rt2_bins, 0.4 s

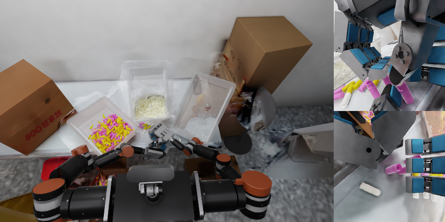R 448 21 58, -14 25 -96, -97 -23 7, 15, tips -99 -71 132, -89 -95 125, -64 -112 121, -38 -126 116. L 448 -1 35, 98 -11 -14, -10 -99 5, 11, tips -101 72 131, -87 97 123, -57 104 113, -31 116 104. Camera -103 -37 1370, 53 -4 -84, -5 -100 1

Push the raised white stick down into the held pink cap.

0 126 129 135 128 128 128 224 128 128 128 128 128 128 128 128 128 128 128 128 128 128 128 128 128 128 236 128 128 128 128 128 128 128 128 128 128 128 128
